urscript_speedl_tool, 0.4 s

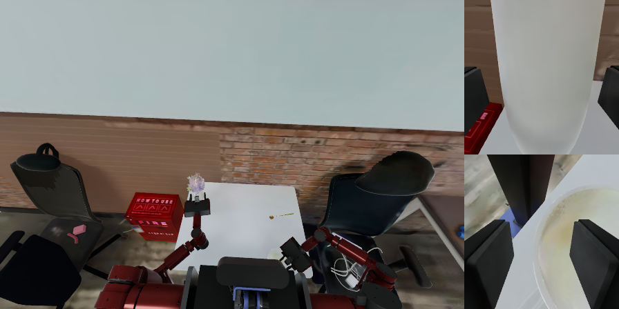R 291 1142 261, -57 77 -30, -55 -8 83, 40. L -205 1051 632, -13 26 96, 99 0 13, 78. Camera 1213, 1 72 69, 100 -1 0

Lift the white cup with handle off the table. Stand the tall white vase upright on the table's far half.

speedl(in_tool([-0.005, 0.000, 0.006, 0.00, 0.00, 0.00]), a=5) # right
rq_move(125) # right
speedl(in_tool([0.003, 0.000, 0.012, 0.00, 0.00, 0.00]), a=5) # left
rq_move(3) # left
